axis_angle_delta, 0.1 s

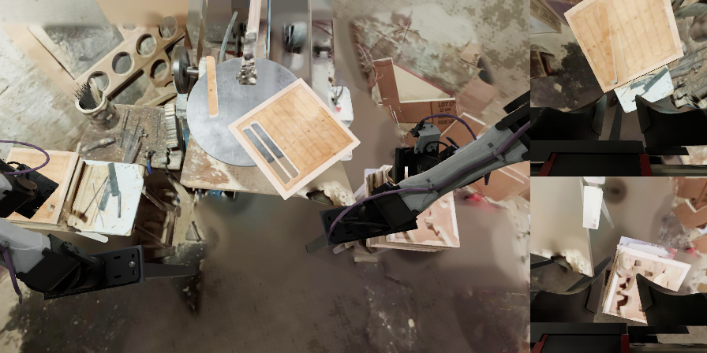R 132 -499 -131, 55 6 -83, -1 -100 -8, 67. L 242 526 -132, 31 49 -81, 77 -63 -9, 57. Camera -64 -56 702, 29 -6 -96, -18 -98 0

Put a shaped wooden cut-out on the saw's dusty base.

right position: 0.5 -0.6 -1.9; rotation: -0.44 -0.87 0.23 4.7; gripper: 6.5
left position: 1.7 3.6 -0.9; rotation: 0.52 -0.60 0.61 9.5; gripper: 5.5
